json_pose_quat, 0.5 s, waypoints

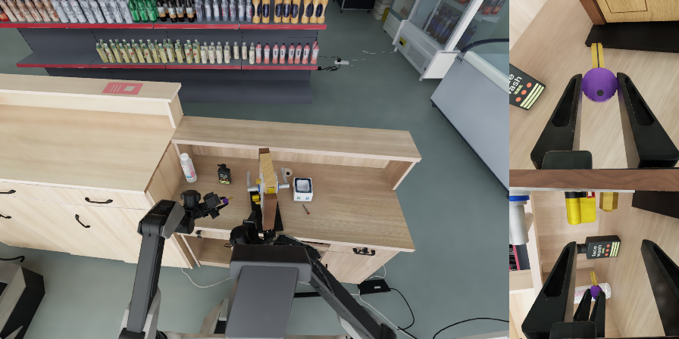R 410 17 164, 95 -20 -25, -27 -9 -96, 47. L 503 150 140, 61 -72 -34, -78 -47 -41, 25. Camera -59 5 1013, 65 1 -76, 1 -100 0
{"right": {"position": [0.410, 0.017, 0.164], "rotation": [0.351, -0.542, 0.575, -0.502], "gripper": 0.047}, "left": {"position": [0.503, 0.150, 0.140], "rotation": [0.121, 0.647, -0.501, 0.563], "gripper": 0.025}}

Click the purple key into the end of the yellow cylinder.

{"left": {"position": [0.494, 0.099, 0.167], "rotation": [0.156, 0.547, -0.610, 0.552], "gripper": 0.000}}
